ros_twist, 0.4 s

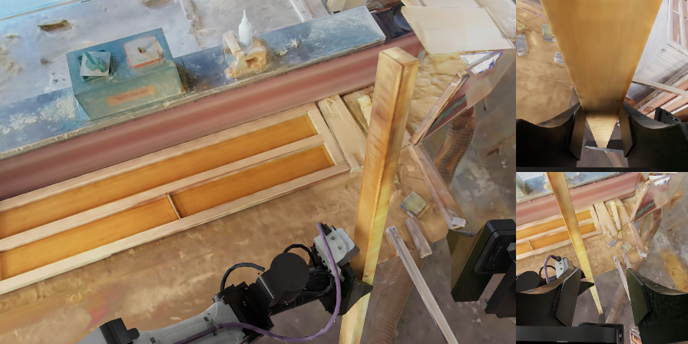R 190 -249 469, 92 3 -38, 3 -100 -2, 61. L 224 -186 149, 33 -92 -22, -85 -39 34, 40. Camera 51 -14 882, 47 1 -88, 0 -100 -1

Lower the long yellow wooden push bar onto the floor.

right_twist: {linear: {x: 0.000, y: 0.000, z: 0.000}, angular: {x: 0.00, y: 0.00, z: 0.00}}
right_gripper: {position: 0.060}
left_twist: {linear: {x: -0.031, y: -0.047, z: -0.110}, angular: {x: 0.12, y: -0.20, z: -0.43}}
left_gripper: {position: 0.000}
